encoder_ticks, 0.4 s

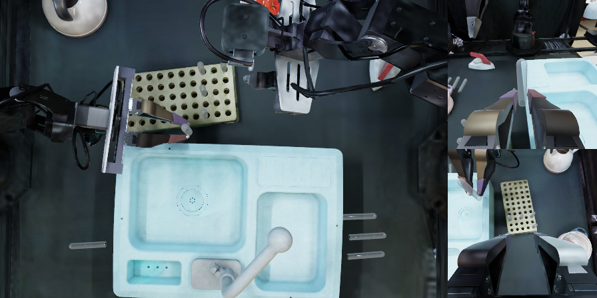R joints -25 -3 2 13 60 -25, 144 -34 273, 3 53 -85, 100 -5 1, 31. L joints 22 -17 53 63 -29 130, 55 64 223, -9 -94 -34, -100 10 0, 8. Camera 3 1 875, 4 0 -100, 1 -100 0
1767,2015,2075,2196,2726,1767,31,2297,1856,2645,2766,1722,3524,8

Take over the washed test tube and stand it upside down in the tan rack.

1794,2094,2002,2181,2715,1796,32,2410,1973,2552,2766,1703,3535,0
